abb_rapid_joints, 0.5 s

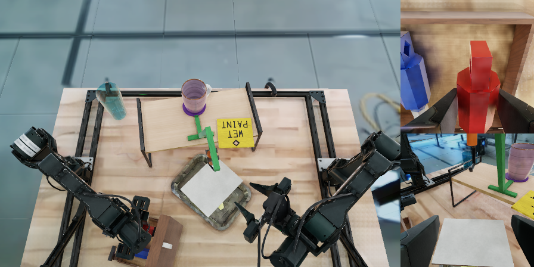R joints 46 97 80 -58 71 74, -124 -109 278, 60 74 -30, 77 -64 -2, 64. L joints -41 96 55 -37 -5 153, -187 201 59, -4 -23 -97, 98 -21 1, 32. Camera -312 4 1072, 43 1 -91, 1 -100 -1
T_ROB_R: MoveAbsJ [46.5,96.6,80.2,-58.1,70.9,73.8], vmax, fine, tool0;
T_ROB_R: g_MoveTo 64.5;
T_ROB_L: MoveAbsJ [-40.8,96.3,54.6,-37.2,-5.3,153.1], vmax, fine, tool0;
T_ROB_L: g_MoveTo 31.9;

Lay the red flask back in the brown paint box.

T_ROB_R: g_MoveTo 65.6;
T_ROB_L: MoveAbsJ [-40.8,99.5,51.1,-30.4,-5.2,153.2], vmax, fine, tool0;
T_ROB_L: g_MoveTo 20.5;
